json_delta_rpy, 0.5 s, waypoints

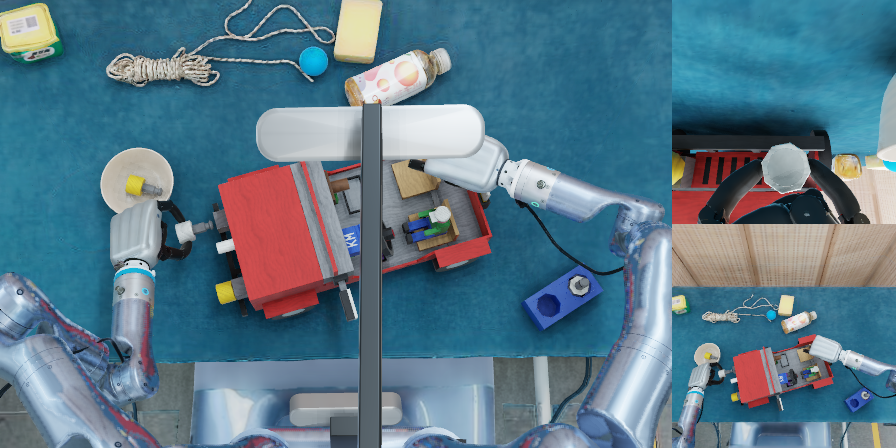R 436 -139 129, -21 32 -93, 31 92 24, 28, tips -31 99 111, -51 120 134, -53 87 95, -55 85 65, -70 83 53. L 357 254 64, 22 -74 -64, 96 29 -1, 30, tips 21 99 116, 44 120 138, 38 76 82, 48 75 63, 62 70 51. Camera 49 14 1346, 25 0 -97, 0 -100 0

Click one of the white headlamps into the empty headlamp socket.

{"right": {"position": {"x": 8.7, "y": -3.5, "z": -26.6}, "rotation": {"roll": -24.5, "pitch": -14.7, "yaw": 24.5}, "thumb": {"thumb_x": 0.4, "thumb_y": 0.3, "thumb_z": -0.7}, "index": {"index_x": 0.0, "index_y": -0.2, "index_z": -0.1}}, "left": {"position": {"x": 0.7, "y": 0.9, "z": -0.3}, "rotation": {"roll": 0.1, "pitch": -0.1, "yaw": 0.4}, "grip": 0.00, "thumb": {"thumb_x": 0.3, "thumb_y": -0.3, "thumb_z": 0.6}, "index": {"index_x": 0.0, "index_y": 0.2, "index_z": 0.1}, "ring": {"ring_x": 0.0, "ring_y": 0.0, "ring_z": -0.1}, "little": {"little_x": -0.1, "little_y": 0.0, "little_z": -0.1}}}
